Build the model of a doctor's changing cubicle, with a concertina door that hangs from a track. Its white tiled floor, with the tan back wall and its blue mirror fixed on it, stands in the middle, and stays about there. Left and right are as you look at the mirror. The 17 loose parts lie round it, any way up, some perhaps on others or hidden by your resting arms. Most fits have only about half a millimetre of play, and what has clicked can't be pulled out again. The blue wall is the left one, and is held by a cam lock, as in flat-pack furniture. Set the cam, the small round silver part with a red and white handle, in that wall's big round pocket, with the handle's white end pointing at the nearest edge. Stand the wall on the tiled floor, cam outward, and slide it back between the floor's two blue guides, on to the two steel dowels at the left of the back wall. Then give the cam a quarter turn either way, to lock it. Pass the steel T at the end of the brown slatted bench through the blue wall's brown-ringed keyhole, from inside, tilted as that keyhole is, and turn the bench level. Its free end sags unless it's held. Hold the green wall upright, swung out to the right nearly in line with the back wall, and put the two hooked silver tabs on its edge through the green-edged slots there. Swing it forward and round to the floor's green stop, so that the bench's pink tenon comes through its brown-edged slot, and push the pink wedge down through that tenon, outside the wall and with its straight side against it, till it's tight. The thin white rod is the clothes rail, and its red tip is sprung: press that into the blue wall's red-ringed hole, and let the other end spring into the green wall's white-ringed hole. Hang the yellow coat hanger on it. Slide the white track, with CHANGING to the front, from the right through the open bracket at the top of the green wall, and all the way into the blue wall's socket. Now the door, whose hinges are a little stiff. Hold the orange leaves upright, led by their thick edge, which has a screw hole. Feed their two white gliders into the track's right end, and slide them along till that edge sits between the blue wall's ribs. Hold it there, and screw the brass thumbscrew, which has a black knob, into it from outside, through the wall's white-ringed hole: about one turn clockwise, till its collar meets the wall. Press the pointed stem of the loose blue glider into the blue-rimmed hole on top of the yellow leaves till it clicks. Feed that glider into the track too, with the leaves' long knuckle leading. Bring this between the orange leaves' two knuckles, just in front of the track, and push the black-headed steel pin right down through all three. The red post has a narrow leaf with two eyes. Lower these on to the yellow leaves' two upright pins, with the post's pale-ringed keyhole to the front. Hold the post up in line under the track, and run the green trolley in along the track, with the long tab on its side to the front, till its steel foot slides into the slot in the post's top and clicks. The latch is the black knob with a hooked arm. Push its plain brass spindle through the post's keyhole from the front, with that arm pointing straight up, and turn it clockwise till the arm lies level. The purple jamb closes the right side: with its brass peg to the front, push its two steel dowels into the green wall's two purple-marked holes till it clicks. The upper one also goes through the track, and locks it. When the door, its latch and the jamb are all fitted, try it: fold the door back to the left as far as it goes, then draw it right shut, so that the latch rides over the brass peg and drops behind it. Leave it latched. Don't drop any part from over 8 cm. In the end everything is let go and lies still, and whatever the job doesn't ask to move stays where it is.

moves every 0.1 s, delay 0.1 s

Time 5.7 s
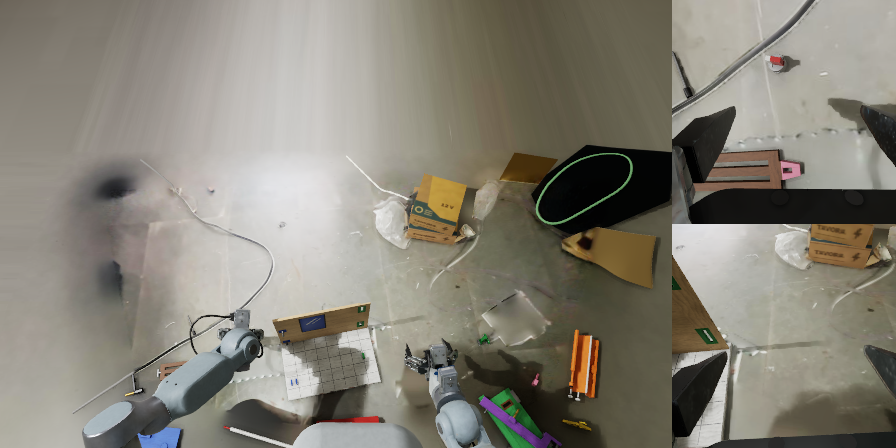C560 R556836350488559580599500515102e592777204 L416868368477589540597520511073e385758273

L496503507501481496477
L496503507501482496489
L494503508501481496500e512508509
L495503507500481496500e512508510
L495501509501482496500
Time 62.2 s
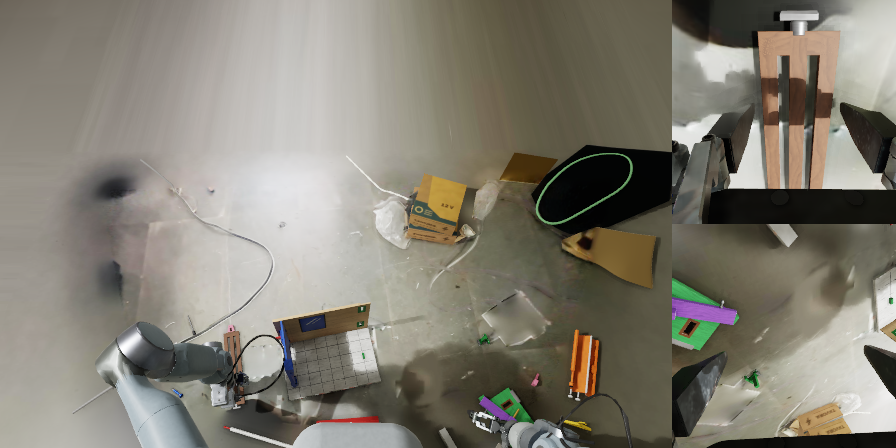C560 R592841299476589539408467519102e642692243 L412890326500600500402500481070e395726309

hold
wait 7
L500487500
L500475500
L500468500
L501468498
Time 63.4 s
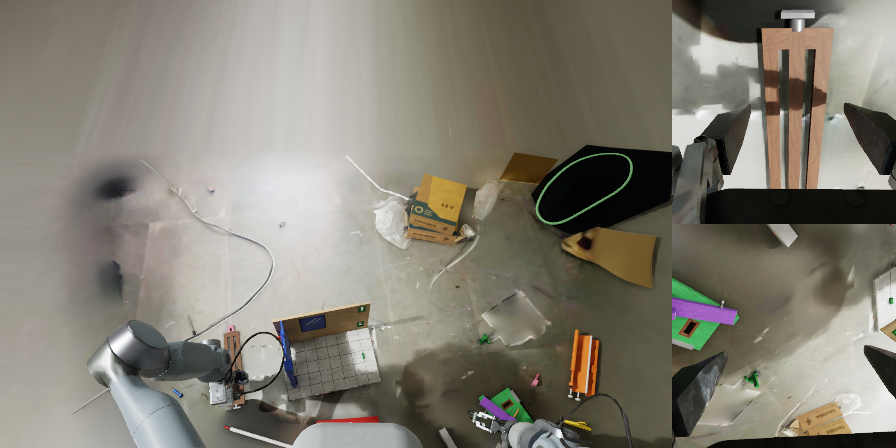C560 R592841299476589539408467519102e642692243 L412882326500600501402500480071e393721309

L501479513502500500478
L500489529506499501478
L498495529506500502485
L497498531506500502500
L496499535508500502500
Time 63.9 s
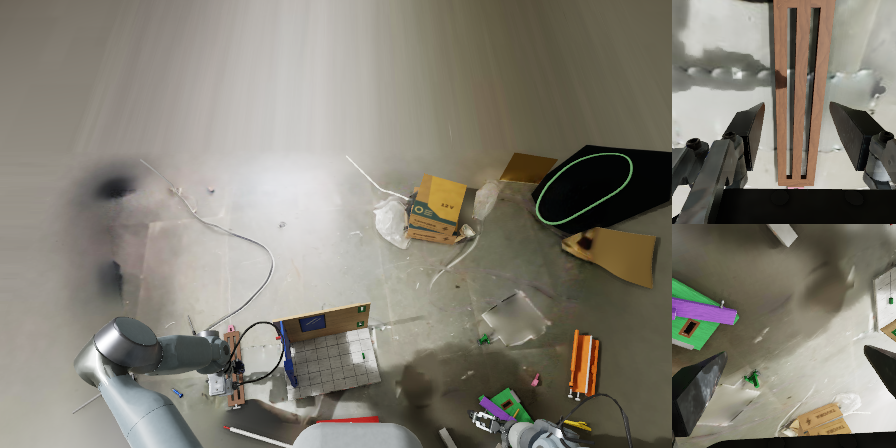C560 R592841299476589539408467519102e642692243 L412876336499600508402501480050e392716308

L497499536508500502500
L498500522505500501500
L498501518504500501500
L497501517504500501500
L498500518505500501500
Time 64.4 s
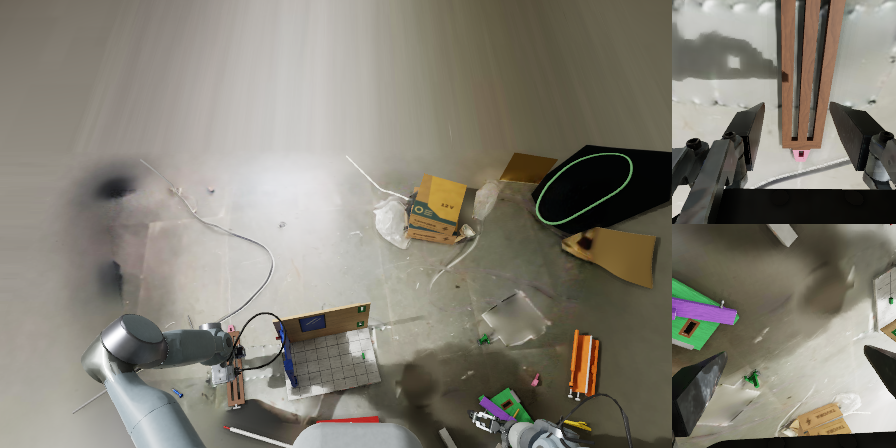C560 R592841299476589539408467519102e642692243 L411876349497598518402501480050e394717310

L499500515504500501500
L499501511503501501500
L499500510
L499500508502500501500
L500500508
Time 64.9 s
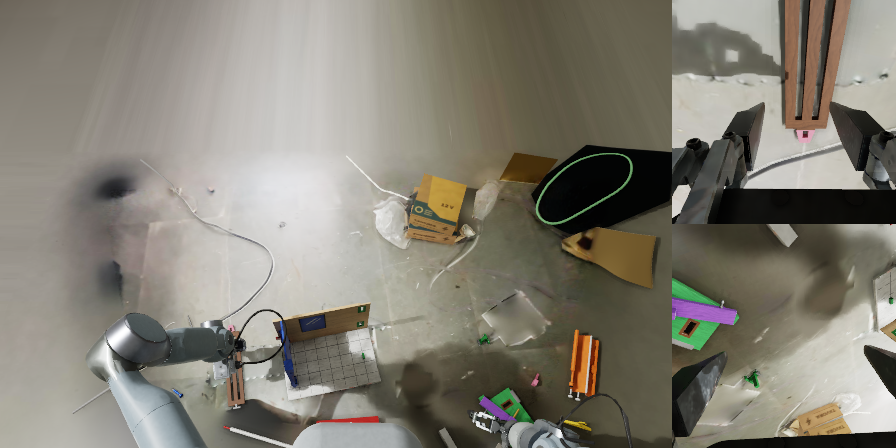C560 R592841299476589539408467519102e642692243 L411876355496597524402501481050e395718311

L500501507502500500500
L498500508e498503498
L498500504
L498500502
hold
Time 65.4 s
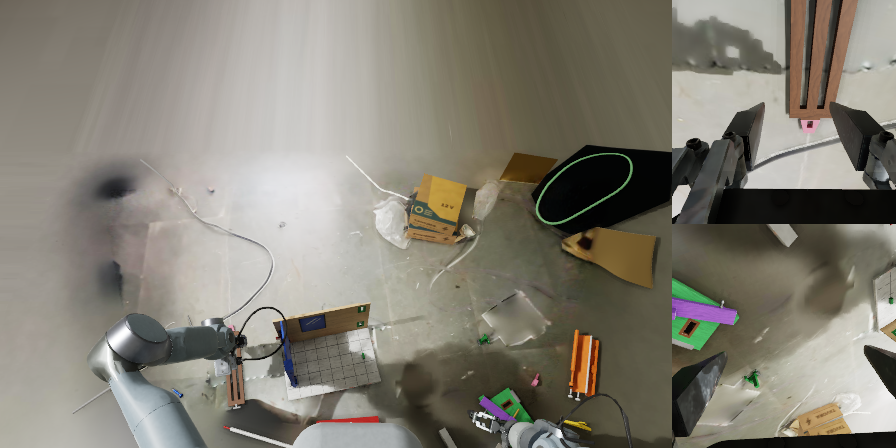C560 R592841299476589539408467519102e642692243 L411876358496597525402501481050e395720311

hold
L499510500500500501467
L499519502501501500467
L499522502501501500476
L497520503500500500492
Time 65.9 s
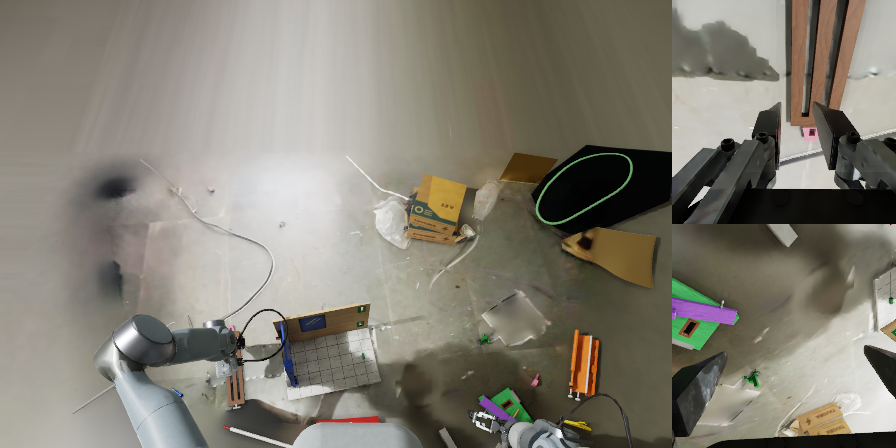C560 R592841299476589539408467519102e642692243 L411882358496597526402501482019e397724311

L499513504
L499510504
L499510503
L499510502
L499508502
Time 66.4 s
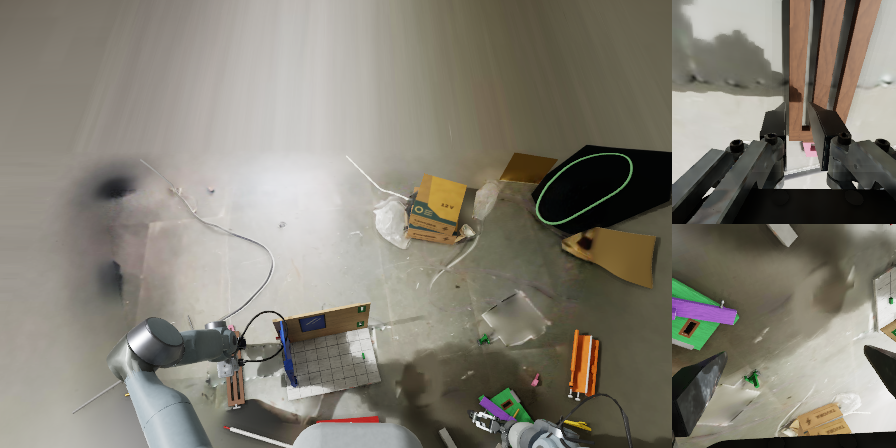C560 R592841299476589539408467519102e642692243 L410887359497597526402501481017e400729312

L499505502
L500505501
L500505501
L501506501
L500505502
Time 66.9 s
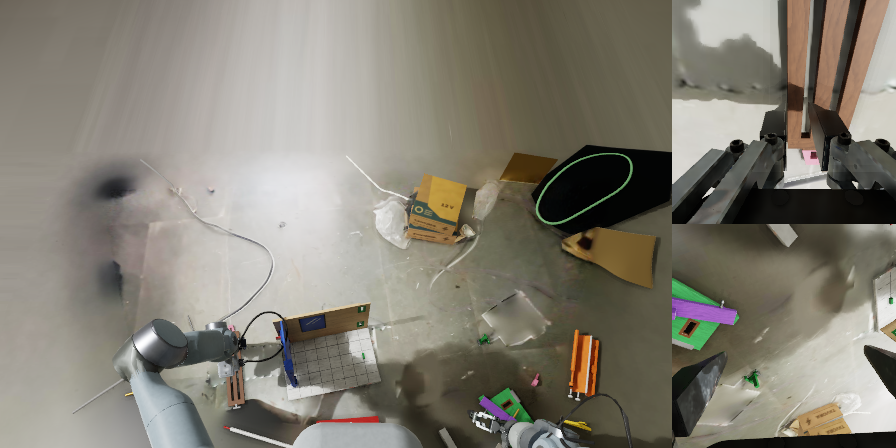C560 R592841299476589539408467519102e642692243 L410890360496597526402501481017e401732312

L500503501500500500483
L500501501500500500483
L501501500500500500489
L501500500500500500489
L501500500500500500489
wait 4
L501487500
L501473500
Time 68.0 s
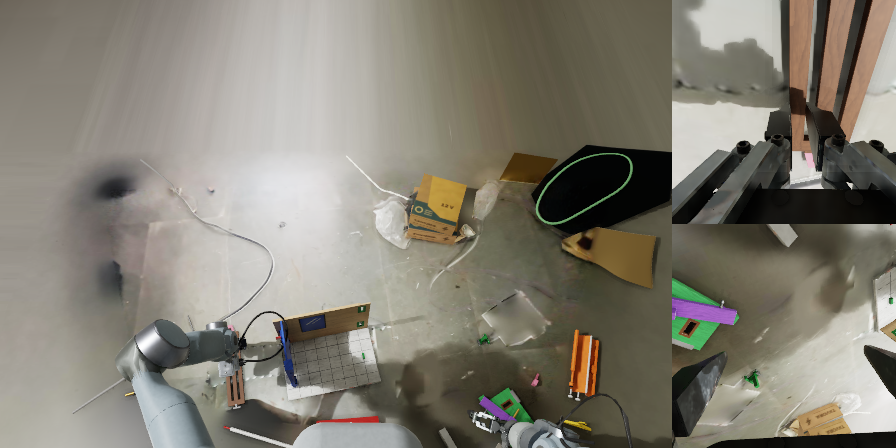C560 R592841299476589539408467519102e642692243 L411889360496597525402501481012e400731312

L505474497499495497490
L511483491497491493490
L517491484496488490490
L518493484496485489490
L520494483495485489490
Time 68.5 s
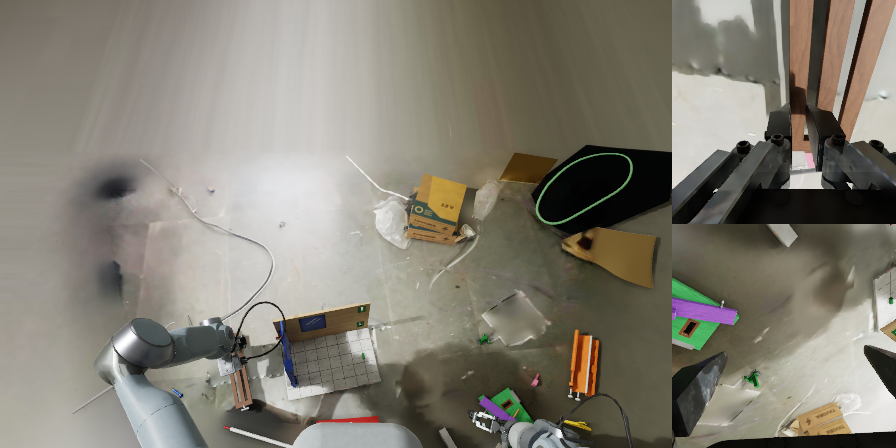C560 R592841299476589539408467519102e642692243 L415881355504598520407511464012e394725309

L520494483495485489490
L519494482495485488490
L518495481495485488490
L518495481495485488490
L519494481496486488490
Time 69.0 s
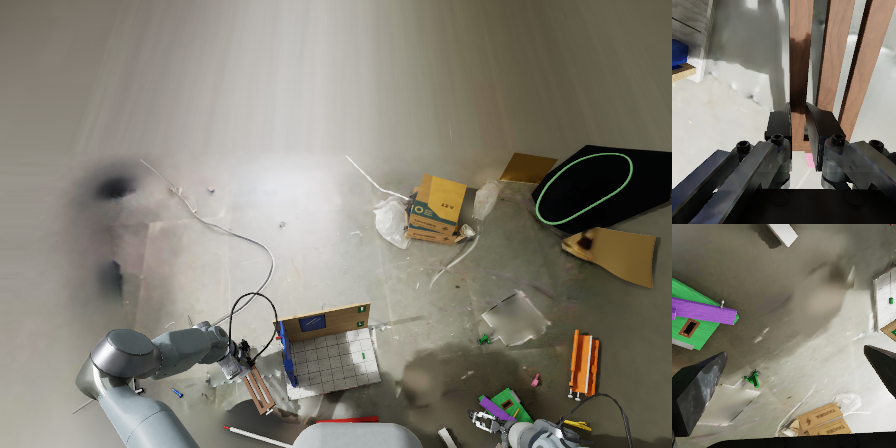C560 R592841299476589539408467519102e642692243 L424878346519597514425523438012e387724302

L519494481496486488490
L519494480495485488490
L512497489497491493490
L510497490498493494490
L512496490497491492490
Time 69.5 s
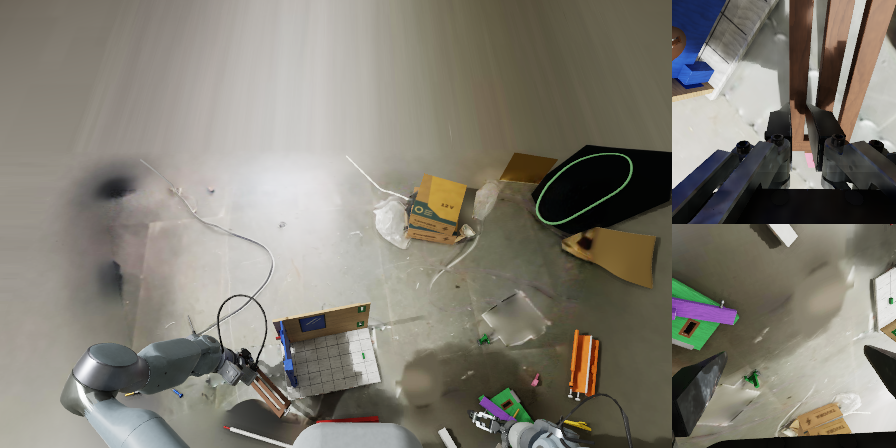C560 R592841299476589539408467519102e642692243 L431876339531594513444530423012e382725296

L510497487497491492490
L506499493498495496490
L506499494498496497490
L507498494499495496490
L507498493499495495490
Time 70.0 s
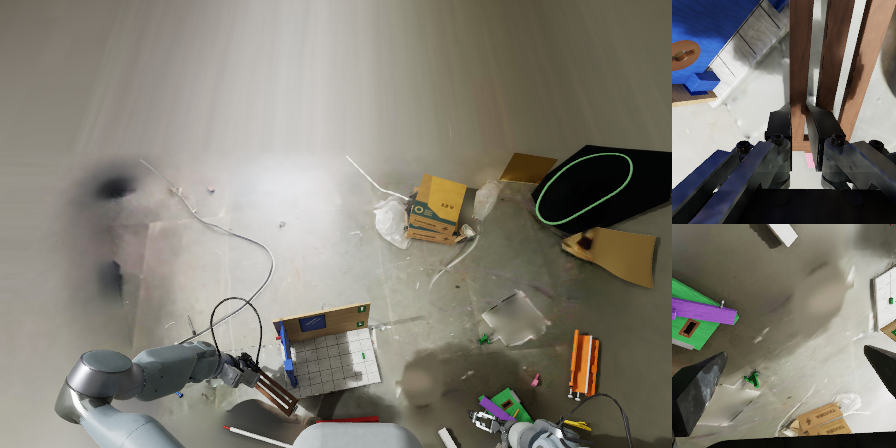C560 R592841299476589539408467519102e642692243 L434875335538591514456531416012e380725293

L506499492498496496490
L506498494498496496490
L507498494498495496490
L504499496499497498490
L503499498
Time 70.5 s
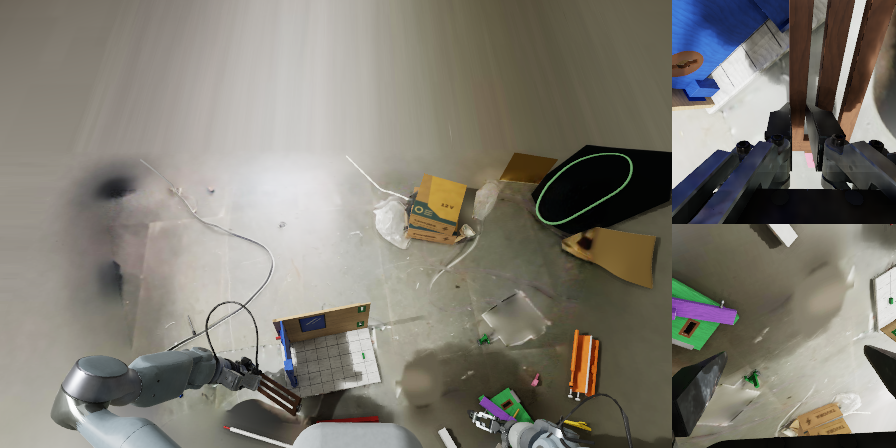C560 R592841299476589539408467519102e642692243 L437875332542590513464530412012e379726291

hold
hold
hold
L507498494498493495490
L514496487496487490490
L517497481494485489490
